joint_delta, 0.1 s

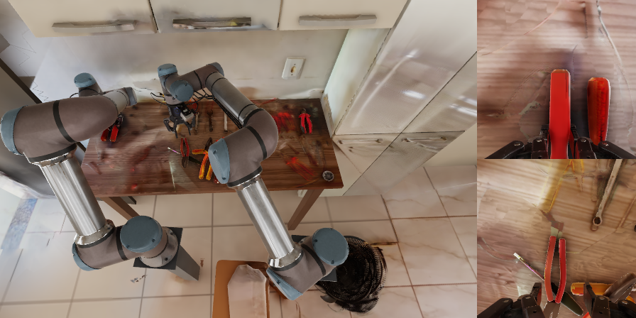R joints 127 -35 42 -80 -83 198, 498 280 95, -32 -9 -94, 31 -95 -2, 56. L joints 111 -54 92 -126 -90 15, 570 660 25, 0 0 -100, -10 100 0, 28. Camera -188 -22 1047, 51 3 -86, 6 -100 0

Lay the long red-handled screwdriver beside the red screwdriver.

R509520469518499550501 L500502501498500500513
